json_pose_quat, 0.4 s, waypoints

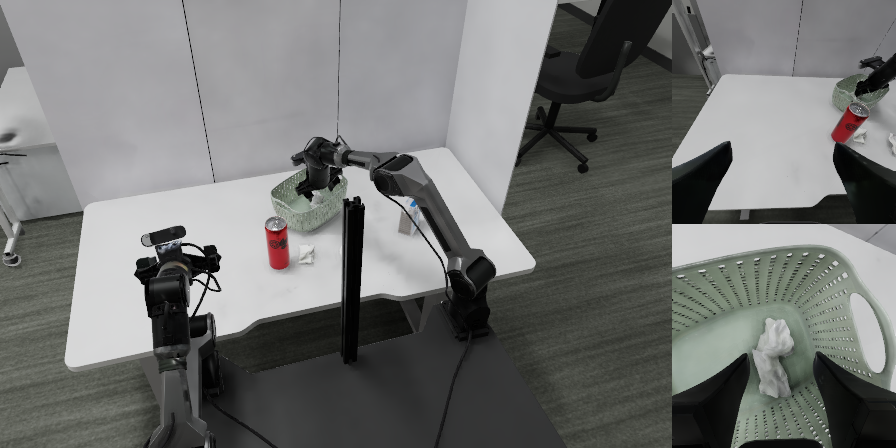R 494 -68 63, 40 -8 -91, 24 -95 19, 62. L 116 300 259, 87 -3 -49, -1 -100 5, 100. Camera -672 180 1013, 72 -18 -67, -25 -97 0
{"right": {"position": [0.494, -0.068, 0.063], "rotation": [0.071, 0.969, 0.136, 0.194], "gripper": 0.062}, "left": {"position": [0.116, 0.300, 0.259], "rotation": [0.024, 0.862, 0.006, 0.506], "gripper": 0.100}}

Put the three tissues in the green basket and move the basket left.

{"right": {"position": [0.415, -0.049, 0.145], "rotation": [0.036, 0.968, 0.114, 0.222], "gripper": 0.070}}
